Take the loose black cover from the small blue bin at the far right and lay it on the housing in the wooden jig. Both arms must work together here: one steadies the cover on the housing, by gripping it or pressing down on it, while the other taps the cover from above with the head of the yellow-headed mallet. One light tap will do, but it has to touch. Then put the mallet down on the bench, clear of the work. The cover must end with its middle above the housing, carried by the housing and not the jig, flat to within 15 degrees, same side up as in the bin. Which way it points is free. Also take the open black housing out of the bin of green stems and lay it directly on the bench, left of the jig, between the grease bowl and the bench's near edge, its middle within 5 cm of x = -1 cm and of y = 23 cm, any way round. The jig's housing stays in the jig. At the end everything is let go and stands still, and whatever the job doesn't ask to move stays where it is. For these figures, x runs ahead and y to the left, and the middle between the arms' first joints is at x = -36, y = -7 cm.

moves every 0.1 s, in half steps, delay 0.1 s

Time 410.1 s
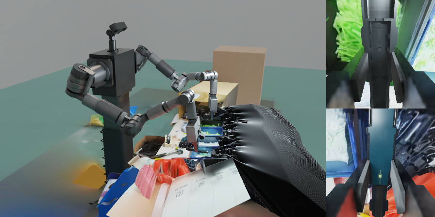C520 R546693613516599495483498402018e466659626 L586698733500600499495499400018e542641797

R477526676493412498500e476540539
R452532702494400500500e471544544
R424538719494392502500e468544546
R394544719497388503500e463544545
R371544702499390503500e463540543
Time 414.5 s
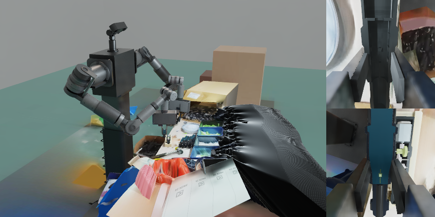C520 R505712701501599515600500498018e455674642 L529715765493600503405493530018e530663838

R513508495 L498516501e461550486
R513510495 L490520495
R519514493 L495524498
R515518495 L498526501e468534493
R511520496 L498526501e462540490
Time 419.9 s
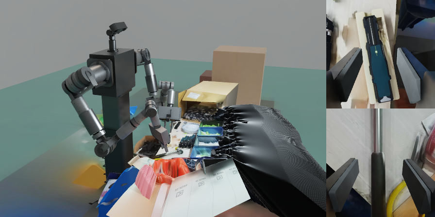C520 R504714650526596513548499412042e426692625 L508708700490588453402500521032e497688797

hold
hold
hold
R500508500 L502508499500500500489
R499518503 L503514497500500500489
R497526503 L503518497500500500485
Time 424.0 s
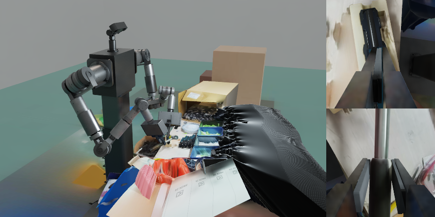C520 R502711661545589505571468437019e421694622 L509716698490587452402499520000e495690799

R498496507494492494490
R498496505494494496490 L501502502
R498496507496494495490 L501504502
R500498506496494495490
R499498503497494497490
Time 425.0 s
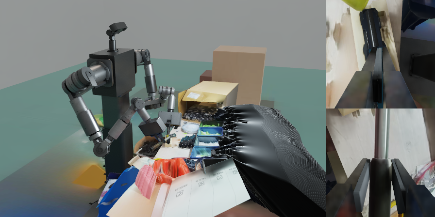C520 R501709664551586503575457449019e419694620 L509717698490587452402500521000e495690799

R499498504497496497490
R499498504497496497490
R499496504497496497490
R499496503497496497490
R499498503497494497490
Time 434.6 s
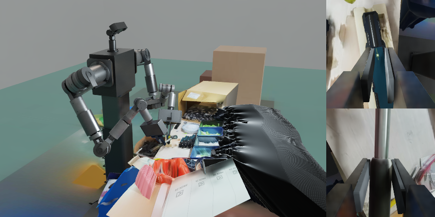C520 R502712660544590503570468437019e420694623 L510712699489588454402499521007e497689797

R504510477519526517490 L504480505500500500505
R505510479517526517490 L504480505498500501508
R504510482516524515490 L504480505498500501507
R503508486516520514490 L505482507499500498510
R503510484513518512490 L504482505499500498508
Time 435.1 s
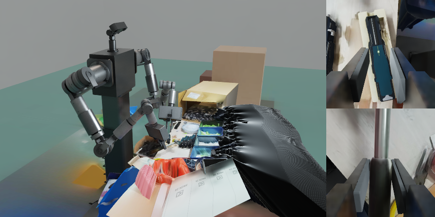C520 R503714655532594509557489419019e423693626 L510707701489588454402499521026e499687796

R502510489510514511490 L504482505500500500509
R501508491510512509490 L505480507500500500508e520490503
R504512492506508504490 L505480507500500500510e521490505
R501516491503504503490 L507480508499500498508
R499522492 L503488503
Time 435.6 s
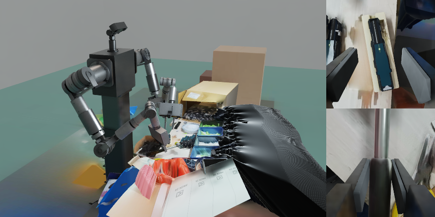C520 R504717652526596513549499413019e423693627 L511701702489588454402499521042e502686796

R500526494
R497528499
R497530499
R498524501
R498518501
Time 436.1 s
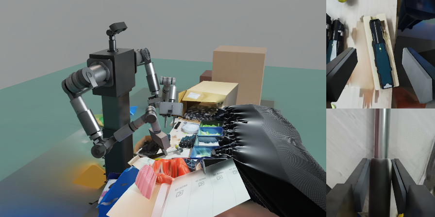C520 R504723652526595514549500413019e421694627 L511701702490588453402500521042e502686796

R497510499500500500525
R497504499500500500525
R498500501498500501513
hold
R500490500
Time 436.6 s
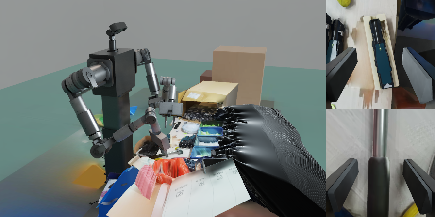C520 R504724652527595514549499413043e420694627 L511701703490588453402500521042e502686796

R500482500
R500484500 Le508496505
R502484499 Le510496505
R502484499
R502484499
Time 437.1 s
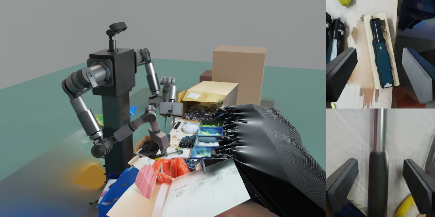C520 R503721651526596513549499413043e421694627 L511701703490588453402499521042e503685796

R500486500
R501486502
R501488502
R500490500
R500490500
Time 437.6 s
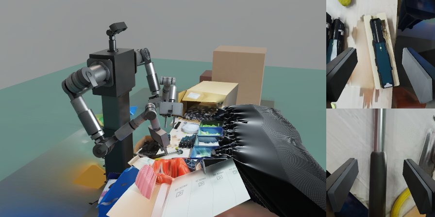C520 R503718651526596513549498413043e423693627 L511701703490588453402499521042e503685797

R502490499
R502492499
R500494500
R500494500
R500494500
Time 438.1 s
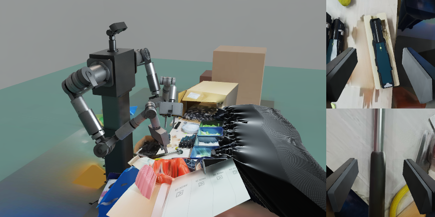C520 R503716651526596513549498413043e425693627 L511701703490588453402499521042e503685797

R500494500
R500494500
R501494502
R501494502
R500494500
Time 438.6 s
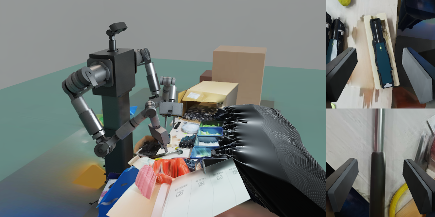C520 R503715651526596513549499413043e425692627 L511701703490588453402499521042e503685797

R500496500
R500496500
R500494500
R502494499
R500494500
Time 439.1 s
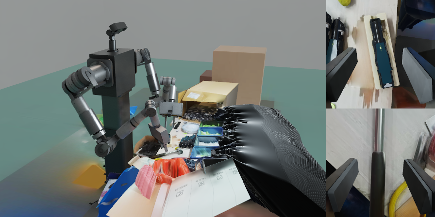C520 R503714651526596513549498413043e426692627 L511701703490588453402499521042e503685797

hold
hold
hold
hold
hold
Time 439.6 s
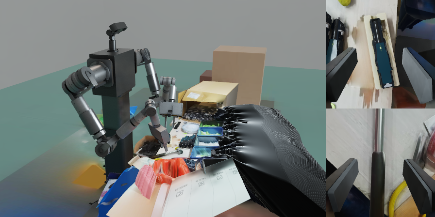C520 R503713651526596513549498413043e426692627 L511701703490588453402499521042e503685797

hold
hold
hold
hold
hold
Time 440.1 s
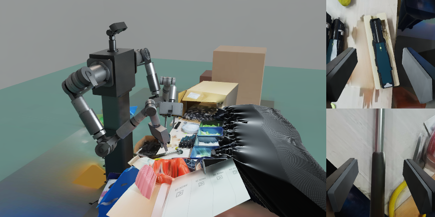C520 R503713651526596513549498413043e427692627 L511701703490588453402499521042e503685797

hold
hold
hold
hold
hold
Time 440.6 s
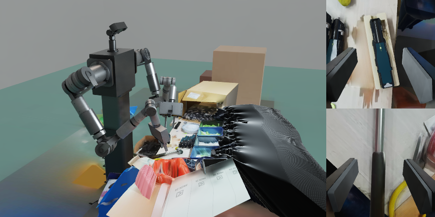C520 R503713651526596513549499413043e427692627 L511701703490588453402499521042e503685797

done
